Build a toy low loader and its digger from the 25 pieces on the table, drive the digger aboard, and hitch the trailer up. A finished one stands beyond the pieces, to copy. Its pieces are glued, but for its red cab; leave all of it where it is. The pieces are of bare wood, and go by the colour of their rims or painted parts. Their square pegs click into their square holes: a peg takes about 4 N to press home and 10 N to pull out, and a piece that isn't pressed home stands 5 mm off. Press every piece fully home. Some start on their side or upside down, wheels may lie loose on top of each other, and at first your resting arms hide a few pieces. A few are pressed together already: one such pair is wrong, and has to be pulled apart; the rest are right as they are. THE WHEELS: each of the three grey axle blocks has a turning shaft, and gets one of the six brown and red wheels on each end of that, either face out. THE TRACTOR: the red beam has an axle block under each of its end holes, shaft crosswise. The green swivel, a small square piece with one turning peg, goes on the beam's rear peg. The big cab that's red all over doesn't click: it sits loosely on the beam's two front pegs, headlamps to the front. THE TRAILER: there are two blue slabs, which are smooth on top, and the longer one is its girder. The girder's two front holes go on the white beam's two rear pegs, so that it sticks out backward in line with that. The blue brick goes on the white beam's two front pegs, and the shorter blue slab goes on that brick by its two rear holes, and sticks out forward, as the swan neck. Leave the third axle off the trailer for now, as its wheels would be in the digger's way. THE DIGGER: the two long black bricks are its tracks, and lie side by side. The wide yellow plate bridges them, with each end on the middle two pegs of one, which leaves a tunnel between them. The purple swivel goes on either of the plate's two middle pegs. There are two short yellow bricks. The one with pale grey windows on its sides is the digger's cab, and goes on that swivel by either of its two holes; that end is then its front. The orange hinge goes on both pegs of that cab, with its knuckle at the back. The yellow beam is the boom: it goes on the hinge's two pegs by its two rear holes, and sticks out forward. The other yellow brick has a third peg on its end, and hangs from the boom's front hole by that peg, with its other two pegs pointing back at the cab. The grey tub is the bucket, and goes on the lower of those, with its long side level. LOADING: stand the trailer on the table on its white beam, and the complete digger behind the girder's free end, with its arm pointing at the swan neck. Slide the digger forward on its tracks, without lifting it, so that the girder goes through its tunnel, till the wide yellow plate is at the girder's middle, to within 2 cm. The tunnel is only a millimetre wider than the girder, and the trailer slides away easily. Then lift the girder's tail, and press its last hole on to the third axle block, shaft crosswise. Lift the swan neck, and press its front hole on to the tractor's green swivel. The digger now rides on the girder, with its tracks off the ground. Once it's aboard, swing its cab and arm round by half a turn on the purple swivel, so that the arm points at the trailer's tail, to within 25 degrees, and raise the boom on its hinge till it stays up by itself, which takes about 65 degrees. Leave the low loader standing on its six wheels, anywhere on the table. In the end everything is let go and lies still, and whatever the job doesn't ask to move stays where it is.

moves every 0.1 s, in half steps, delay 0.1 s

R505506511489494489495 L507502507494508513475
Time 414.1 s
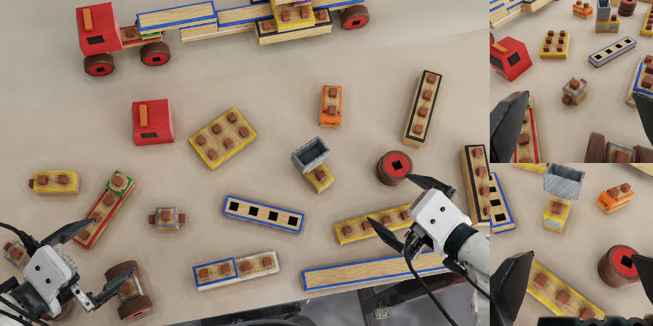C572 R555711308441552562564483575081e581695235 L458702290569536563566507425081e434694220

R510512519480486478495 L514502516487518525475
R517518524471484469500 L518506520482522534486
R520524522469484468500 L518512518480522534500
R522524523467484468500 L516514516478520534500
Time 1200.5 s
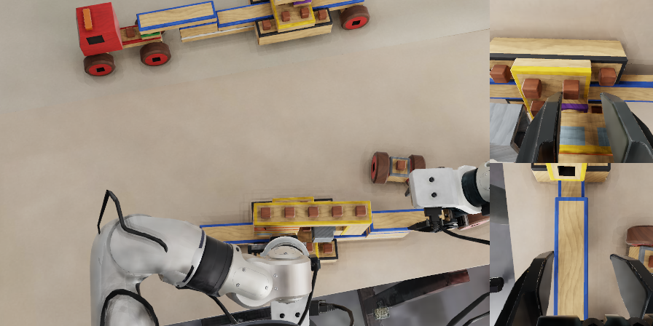C572 R561713304450587497494500600046e581657263 L514719291502595531400503497029e472657281

L482504500
L484504498
L486504498499496506500
L488504499497496506500
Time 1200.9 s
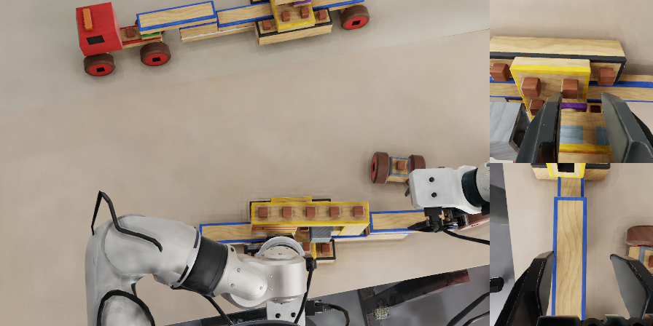C572 R561713304450587497494500600046e581657263 L513719291503595531400504497029e470657281

L488504499
L488504499
L488504499
L488504499
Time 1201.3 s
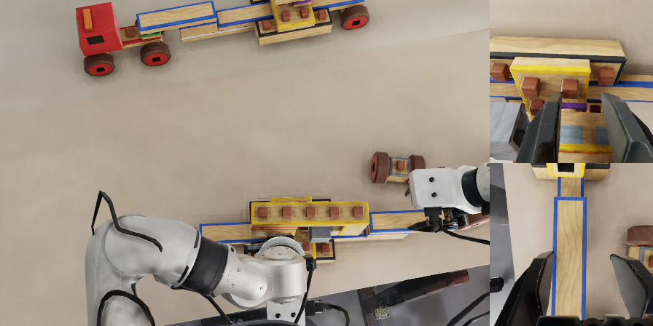C572 R561713304450587497494500600046e581657263 L513719291502595531400504497029e470657281

L488504499
L488504499
L488504499
L488504499
L490504499
L490504499
L492504499
L492504499
L492504499
L492504499
L492504499
L492504499
L492504499
L492504499
L490504499
L488504499
L488504499
L488504499
L490504499
L490504499
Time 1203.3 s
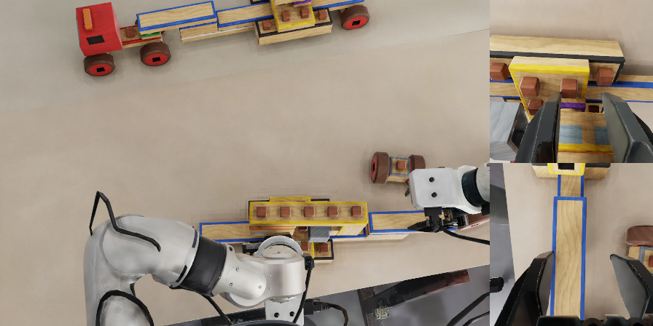C572 R561713304450587497494500600046e581657263 L512719291501595531400503496030e470657281

L492504497
L492504497
L492504497
L492504497
L492504497
L492504497
L492504497
L494504497
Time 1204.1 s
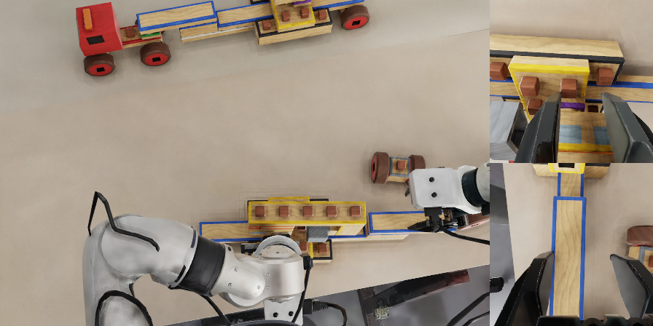C572 R561712304450587497494500600046e581657263 L512719291501595531400503495030e470657281

L494504497
L496504498
L496504498
L494504497
L494504497
L496504498
L496504498
L496498498
L496492496
L499486494
L503480494
L511466489503504494500
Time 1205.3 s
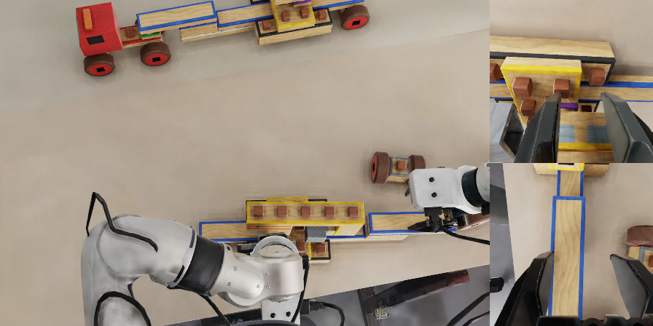C572 R561712304450587497494500600046e581657263 L510718290497596529400499494030e469656280

L512454485503504494500
L512464487503504494500
L511480495503502494500
L510490499503502494500
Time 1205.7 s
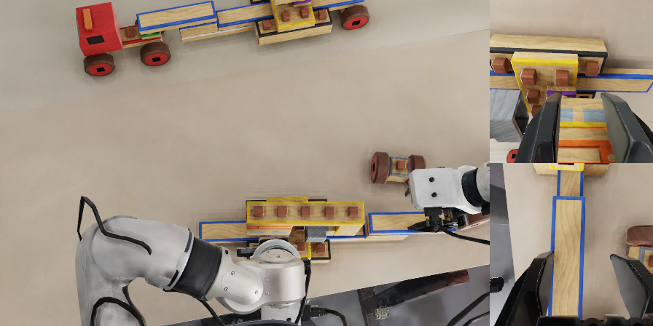C572 R561712304450587497494500600046e581657263 L509713288497595530400499495030e469653280

L512492503503502494500
L512492503503502494500
L512492501503502494500
L512492503503502494500
L512492501503502494500
L512492503503504494500
L512494501503504494500
L514494502503504494500
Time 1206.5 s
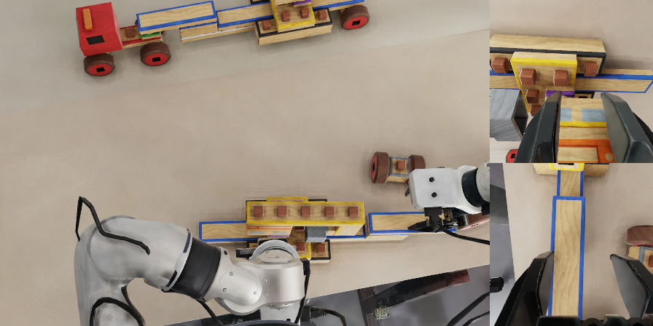C572 R561712304450587497494500600046e581657263 L509713288497595530400499494030e468653280

L514494502503502494500
L512494501
L512494501
L512494501503504494500
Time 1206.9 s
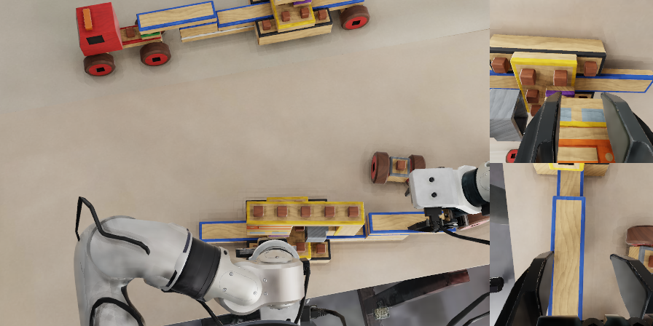C572 R561712304450587497494500600046e580657263 L509713288497595530400499494030e468653279

R501486510499502492509 L496468504501490492500
R503474523500506484509 L479444506499476488500
R504478521498506484505 L483444506499476488500
R505494525497508477500 L481448504499474488500
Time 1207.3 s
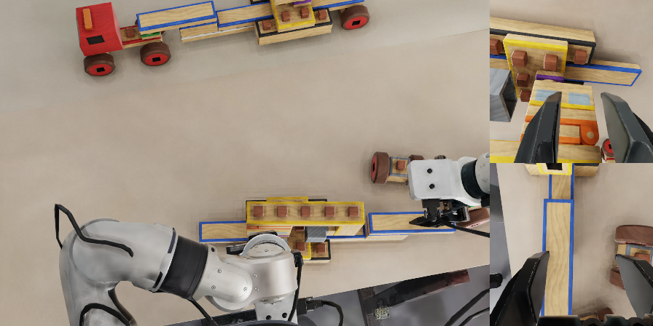C572 R562709307456590499496499600055e579655264 L505707289496596529402501482030e463650278

R502502534495508469500 L473444505500468486500e467458472
R503504545496510463500 L465444508500462486500e460454465
R509506547496514461500 L463452504498460486500
R513510548498516462500 L463466504498460486500
